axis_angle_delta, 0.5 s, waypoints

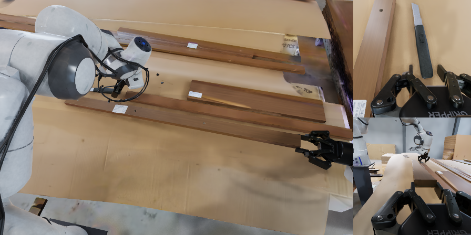R 452 -352 124, 11 99 -6, 99 -10 3, 48. L 647 403 18, 2 51 -86, 100 -5 0, 58. Camera 6 -20 812, 56 12 -82, 20 -98 -1

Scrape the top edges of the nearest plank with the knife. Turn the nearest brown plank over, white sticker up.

right position: -3.0 -0.3 -7.0; rotation: -0.97 0.24 -0.09 16.9; gripper: 0.9
left position: 0.0 0.0 0.0; gripper: 5.8
